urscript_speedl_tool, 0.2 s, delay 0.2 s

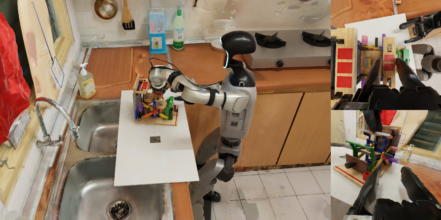R 49 856 1150, -95 -10 -30, -28 -19 94, 44. L -28 768 1060, 6 86 50, 99 0 -11, 27. Camera 919, 0 64 77, 100 0 0

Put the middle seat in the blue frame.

speedl(in_tool([0.000, 0.000, 0.000, 0.00, 0.00, 0.00]), a=5) # right
rq_move(101) # right
speedl(in_tool([-0.004, 0.000, -0.003, 0.00, 0.00, 0.00]), a=5) # left
rq_move(255) # left
